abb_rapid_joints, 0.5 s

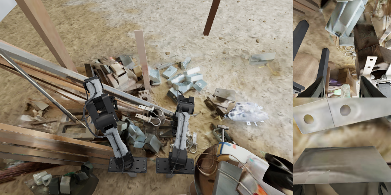R joints -11 170 81 -4 -3 76, 329 -185 40, -4 6 -100, -100 -6 3, 84. L joints 27 112 88 -83 15 -39, 283 228 452, -14 -36 -92, 93 -36 0, 40. Camera -170 -1 1298, 55 3 -83, 3 -100 -2
T_ROB_R: MoveAbsJ [-11.0,170.0,81.0,-4.0,-2.9,75.6], vmax, fine, tool0;
T_ROB_R: g_MoveTo 83.8;
T_ROB_L: MoveAbsJ [27.3,111.9,88.0,-83.4,14.6,-39.4], vmax, fine, tool0;
T_ROB_L: g_MoveTo 40.2;

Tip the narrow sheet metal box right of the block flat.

T_ROB_R: MoveAbsJ [-10.9,170.6,81.2,-0.9,-2.2,75.8], vmax, fine, tool0;
T_ROB_R: g_MoveTo 98.2;
T_ROB_L: g_MoveTo 40.3;
